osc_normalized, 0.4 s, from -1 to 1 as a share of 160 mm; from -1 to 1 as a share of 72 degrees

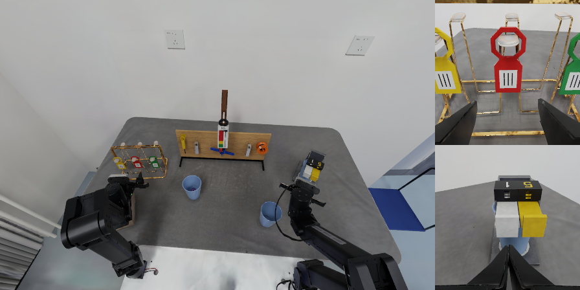R 336 -343 146, 86 -45 -26, -46 -89 0, 0. L 352 417 101, 96 13 -26, 14 -99 1, 57. Camera -101 2 845, 67 4 -75, 7 -100 1

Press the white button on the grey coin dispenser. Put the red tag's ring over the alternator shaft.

[0.000, 0.000, 0.000, 0.000, 0.000, 0.000, 1.00, -0.002, -0.001, -0.002, 0.002, 0.002, 0.004, -0.25]
